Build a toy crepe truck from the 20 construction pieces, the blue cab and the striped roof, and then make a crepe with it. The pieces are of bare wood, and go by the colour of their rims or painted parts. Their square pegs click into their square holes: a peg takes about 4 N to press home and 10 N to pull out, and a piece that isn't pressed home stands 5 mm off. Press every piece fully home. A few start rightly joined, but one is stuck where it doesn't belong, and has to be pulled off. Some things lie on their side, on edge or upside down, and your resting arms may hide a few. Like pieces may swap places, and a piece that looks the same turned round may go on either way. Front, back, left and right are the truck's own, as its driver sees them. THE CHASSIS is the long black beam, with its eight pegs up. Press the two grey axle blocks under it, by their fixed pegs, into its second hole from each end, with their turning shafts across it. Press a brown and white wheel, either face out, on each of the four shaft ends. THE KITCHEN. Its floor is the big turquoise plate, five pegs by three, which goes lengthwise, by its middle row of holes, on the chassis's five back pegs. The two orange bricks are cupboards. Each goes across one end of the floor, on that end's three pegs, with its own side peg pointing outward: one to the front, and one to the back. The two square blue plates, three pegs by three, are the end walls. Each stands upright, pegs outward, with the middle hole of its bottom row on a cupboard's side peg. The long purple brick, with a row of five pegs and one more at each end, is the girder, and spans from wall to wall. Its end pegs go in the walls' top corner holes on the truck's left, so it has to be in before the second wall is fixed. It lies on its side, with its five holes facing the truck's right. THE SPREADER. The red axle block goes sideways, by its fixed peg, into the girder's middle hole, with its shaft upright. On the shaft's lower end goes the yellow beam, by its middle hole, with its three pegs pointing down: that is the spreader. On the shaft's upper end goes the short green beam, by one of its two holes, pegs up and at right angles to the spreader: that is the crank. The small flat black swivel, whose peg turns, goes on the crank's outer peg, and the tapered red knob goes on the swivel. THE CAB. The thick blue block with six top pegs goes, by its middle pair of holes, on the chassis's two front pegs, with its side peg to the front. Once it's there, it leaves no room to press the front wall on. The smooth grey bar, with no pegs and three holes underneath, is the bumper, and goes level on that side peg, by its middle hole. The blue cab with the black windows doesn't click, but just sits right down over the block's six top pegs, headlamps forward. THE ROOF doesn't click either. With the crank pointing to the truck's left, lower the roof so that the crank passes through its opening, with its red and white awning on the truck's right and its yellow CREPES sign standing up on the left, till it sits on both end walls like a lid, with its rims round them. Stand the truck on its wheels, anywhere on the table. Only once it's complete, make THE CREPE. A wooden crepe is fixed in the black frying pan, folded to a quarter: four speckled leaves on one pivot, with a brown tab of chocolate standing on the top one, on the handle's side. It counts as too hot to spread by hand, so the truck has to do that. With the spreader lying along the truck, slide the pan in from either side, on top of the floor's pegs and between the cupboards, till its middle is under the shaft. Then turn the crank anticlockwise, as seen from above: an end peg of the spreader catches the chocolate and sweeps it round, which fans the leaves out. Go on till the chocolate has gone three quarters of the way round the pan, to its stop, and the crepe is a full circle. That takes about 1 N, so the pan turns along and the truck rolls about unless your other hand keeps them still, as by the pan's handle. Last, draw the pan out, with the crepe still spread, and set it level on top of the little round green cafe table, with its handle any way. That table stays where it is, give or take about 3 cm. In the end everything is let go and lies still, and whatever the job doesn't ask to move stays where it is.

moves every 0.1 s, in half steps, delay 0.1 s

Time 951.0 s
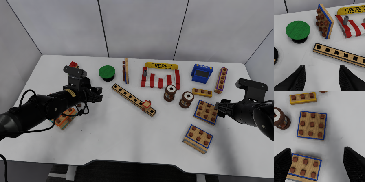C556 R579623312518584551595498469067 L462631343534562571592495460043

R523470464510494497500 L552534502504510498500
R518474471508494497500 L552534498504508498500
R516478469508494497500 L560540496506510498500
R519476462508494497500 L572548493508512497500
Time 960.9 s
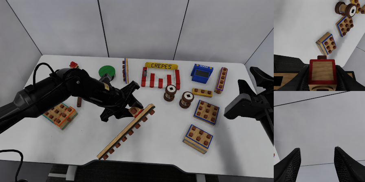C556 R570586321496507600512401507043 L501619309562578510569440542031

R432512497513468465500 L545470483489492485490
R429514493514466467500 L541472485491494487490
R427516489513464465500 L537472487493496488490
R425524486511464465500 L531472492499498490490
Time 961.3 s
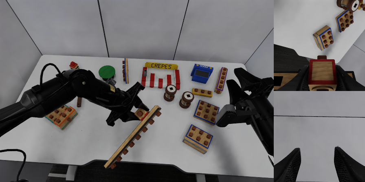C556 R561586320481500598492400499043 L505619306564577505564443551031

R422532482511462465500 L526472494501500490490
R420542478510462467500 L522474496503500490490
R420548474508460467500 L520474497505500492490
R419552468508458469500 L520474499505500492490
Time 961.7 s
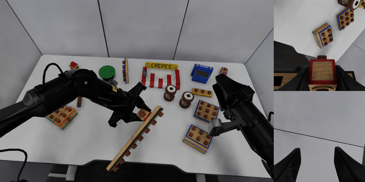C556 R549589316463499593474404488043 L506619306565576504564443553031

R421554462508458469500 L518474499505500492490
R420554454510456473500 L514478501505500492490
R422556448510456473500 L510484503506498494490
R445542462505468484500 L506488502
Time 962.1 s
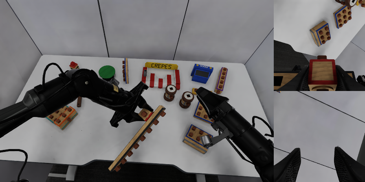C556 R538596310444501583461411476043 L508617305566575504563442552031

R449540458505468484500 L504492502
R444544450505464484500 L500494500
R453540457503470488500 L498494500
R454540453503470490500 L498496500
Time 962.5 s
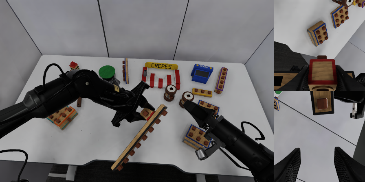C556 R530601304431504573457417464043 L509616306567574506562440551031

R458536453503470490500
R463534457503474492500
R463530463502476494500
R466528468500478496500
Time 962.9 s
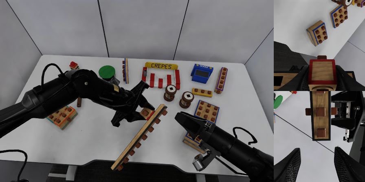C556 R525605297423506563458421455043 L509616305567574506561440551031

R468526472500480496500
R476522478498486498500
R477520486498490498500
R477518492496492500500
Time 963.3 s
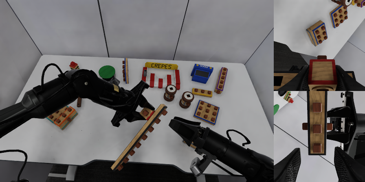C556 R521608294418506557460423450043 L509616305567574506561440551031

R478516496496494500500
R484516501496496500500
R486518503494498498500
R486518505
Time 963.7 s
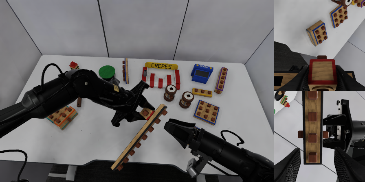C556 R518608293416506553461424448043 L509616305567574506561440551031

R486516505
R492512507
R496508506
R498508504
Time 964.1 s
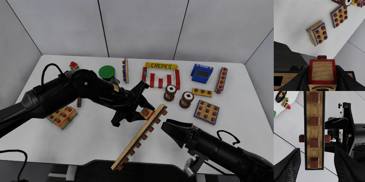C556 R516609293415507553461424448043 L509616306567574506561440551031

R498508502
R498508502
R498510502
R498508502
R498506502
hold
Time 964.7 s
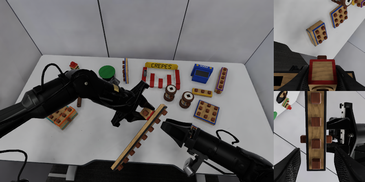C556 R516610294416508553461423449043 L509616306567574506561440551031

hold
hold
hold
R488502507
R477504512
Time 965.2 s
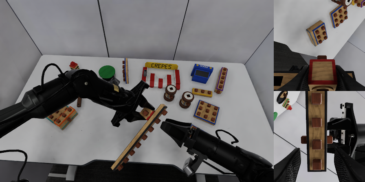C556 R515610294415508553461423450043 L509616306567574506561440551031

R473502516
R479498518
R483496515
R485498513
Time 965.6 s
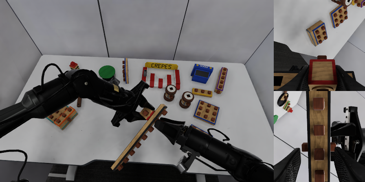C556 R512612296415510553461422451043 L509616305567574506561440551031

R485496511
R485496511
R487496511
R489496509
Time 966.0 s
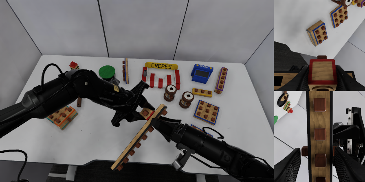C556 R509613298416510553461422451043 L509616305567574506561440551031

R492496507
R494494504500500500460
R498494502500500500460
R500498502500500500470
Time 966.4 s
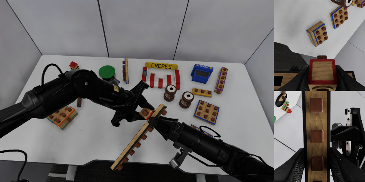C556 R507612298415509552461422451031 L508616306567574506561440551031

R500498502500500500470 L502498498
R500498502500500500470
hold
hold
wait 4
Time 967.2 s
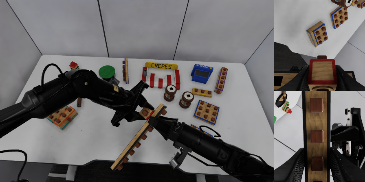C556 R507612298415510552461422451031 L508616306567574507561440551031

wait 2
R502502498 L495500512504498502490
R504504494500498498490 L490500527510496503490
R505508492 L485502539514494505490
R505512488500498496490 L480504552519492507490
R505514486495494492490 L480504554521490506490
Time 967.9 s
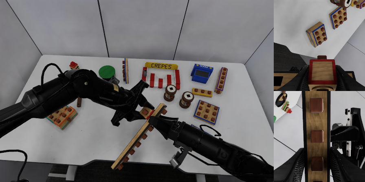C556 R507612299415510552461423450031 L508616306567574507561439551031

R505514486493492488490 L476504558520490504490
R505514486496502494490 L476504556518488505490
R505514484502514502490 L476504554516492505490
R505518482506504506490 L476506554519492507490
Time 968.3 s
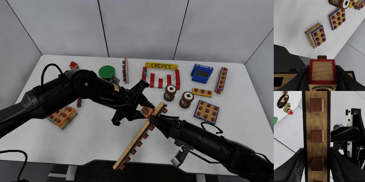C556 R508612299415512552459423451031 L509615307567574509561439550031

R508516479507492508490 L476506556516488505490
R508514477498484500490 L476506556514486505490
R508514473491482491490 L474508556512488505490
R510514475489494493490 L477508544508490503490
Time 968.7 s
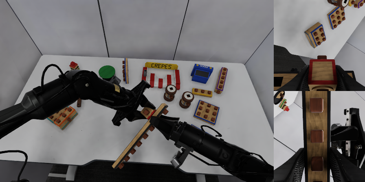C556 R508612298414508551462424447031 L509615306567574509561438549031

R512514475494502496490 L482506531506494504490
R512516477498508500490 L484508525506498504490
R510516479498506500490 L480510530506496506490
R511514483 L482508527504496504490
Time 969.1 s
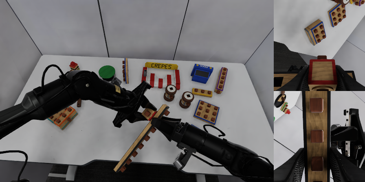C556 R509611297414509550462423449031 L510615305568573507561439550031

R513514485 L484508525502496504490
R515514485 L486508521
R515514485496502500490 L485508517500496504490
R515512485 L487508513498498502490
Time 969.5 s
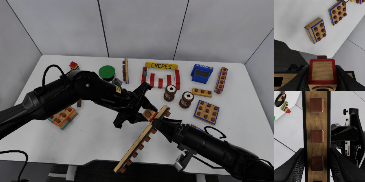C556 R510611296414509551462423450031 L511615304568573506561439550031

R515512487 L487508511
R515512489 L485508513
R513510489 L483506513
R511510489 L483508515
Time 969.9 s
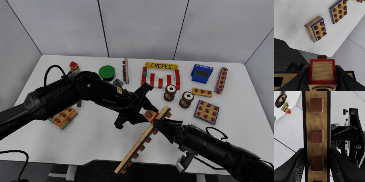C556 R510611296414509551462422450031 L511615303569572505561439551031

R511512489 L481508515
R511512491 L481508515
R511512491 L481508515
R511510491 L481508515
R511512491 L481508515
R509512491 L481508515
R509512491 L481508515
R509512491 L481508515
R509512491 L481508515
R509512491 L481508517
R493510509 L479508518
R474506526 L479510518
R478506522 L479508518
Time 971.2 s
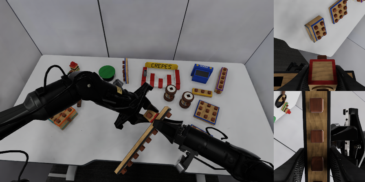C556 R510611296414509551462422450031 L511615304569573505561439551031

R487504513 L486506507
R498506498 L489506515504498504490
R501510492500500498490 L484508529510496505490
R503514488500500496490 L481508544517492507490
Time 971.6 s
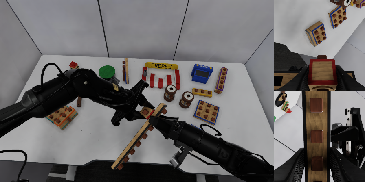C556 R508612299415510552461422450031 L509615306568573507561439551031

R503516486500498496490 L476508556521490506490
R505518484495494490490 L475508562523488506490
R505516482491490487490 L471506568523488506490
R505516482496502494490 L471506564523488506490
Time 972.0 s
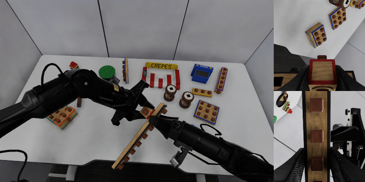C556 R508612299415511551460423451031 L508616307567574508561439550031

R505518482502516504490 L473506562523488506490
R506520479507506508490 L473508562523490508490
R508518477507492510490 L475508564519486507490
R510514477498482500490 L473506568516484505490
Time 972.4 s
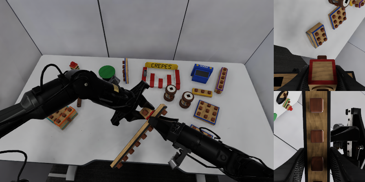C556 R508613299417509554459424450031 L508616307566574510562438547031

R506510471493478490490 L480506554514488503490
R502498476494490494490 L508504495498502498490
R505488482498502502490 L521504460486510497490
R507486489502510506490 L524504448482512497490
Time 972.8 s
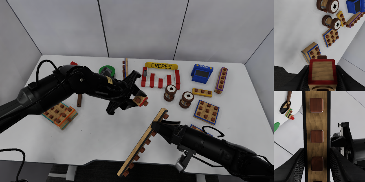C556 R510615296413514548460423450031 L503615318564574522559435547031

R505490492502508506490 L520504452482510497490
R505492490502504506490 L521504454484510497490
R505492490 L521504456484510497490
R505492488 L521502456484510497490
